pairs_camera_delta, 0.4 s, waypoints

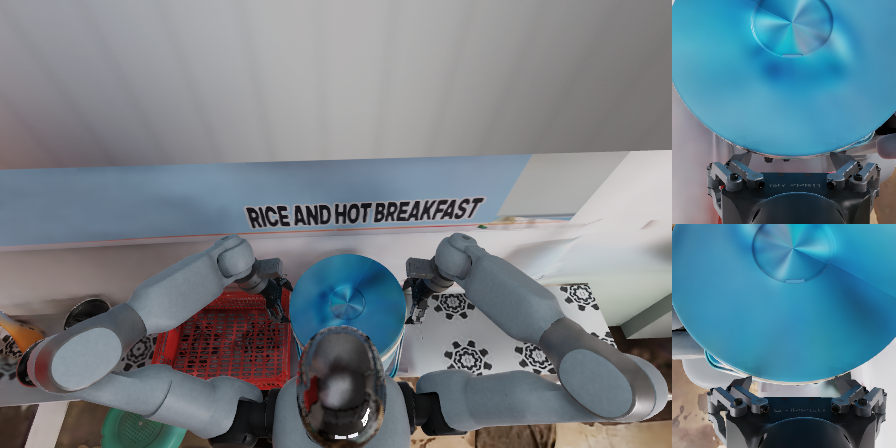R 192 235 1062, -27 54 79, 3 -82 57, 98. L -128 238 1083, 38 53 75, -2 82 -57, 94. Camera 1395, -1 -56 -83

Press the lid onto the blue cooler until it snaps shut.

R: position x=+17 y=-11 z=-16 rotation rx=-0.3 ry=-1.2 rz=+0.3 grip=+4 | L: position x=-18 y=-11 z=-15 rotation rx=-0.3 ry=+0.8 rz=-0.3 grip=+8
